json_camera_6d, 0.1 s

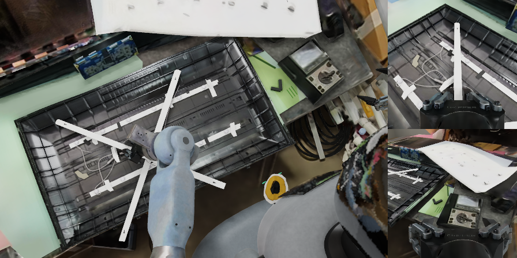R 487 -131 1292, -65 -29 71, 61 -75 25, 102. L -205 56 1359, -53 5 84, 37 -88 29, 18. Camera 1350, 0 -31 -95
{"right": {"position": [0.487, -0.131, 1.292], "rotation": [-0.455, -0.596, -0.661, 0.613, -0.749, 0.253], "gripper": 0.102}, "left": {"position": [-0.205, 0.056, 1.359], "rotation": [-0.759, -0.469, -0.452, 0.372, -0.882, 0.289], "gripper": 0.018}}

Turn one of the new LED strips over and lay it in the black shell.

{"right": {"position": [0.459, -0.126, 1.290], "rotation": [-0.412, -0.637, -0.652, 0.580, -0.735, 0.352], "gripper": 0.083}, "left": {"position": [-0.199, 0.038, 1.327], "rotation": [-0.760, -0.448, -0.471, 0.388, -0.894, 0.224], "gripper": 0.000}}
